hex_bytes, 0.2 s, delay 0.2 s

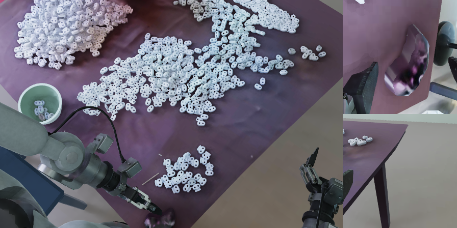R 407 963 191, 44 28 85, 89 1 -46, 100. L -51 1062 73, 63 67 -39, 58 -74 -34, 64. Camera 1098, 0 95 30, 100 0 0

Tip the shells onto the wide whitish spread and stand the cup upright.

8008008008008008000008347E971B80E81B8645AA
